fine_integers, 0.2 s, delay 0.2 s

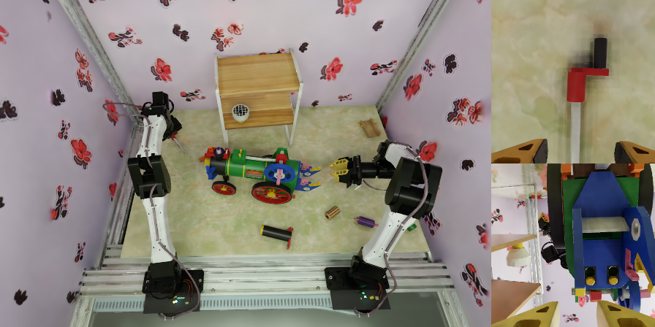R 336 -258 149, 16 96 -23, -99 17 1, 21. L 579 375 86, 42 12 -90, 59 -79 17, 41. Camera -129 44 961, 53 1 -85, -1 -100 -2
33634,-25807,14870,-12307,14765,9854,2059,57889,37456,8609,28636,10154,6917,4097

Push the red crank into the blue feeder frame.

33634,-25807,14863,-12297,14772,9869,2070,58271,37732,7830,28580,10258,7023,4100
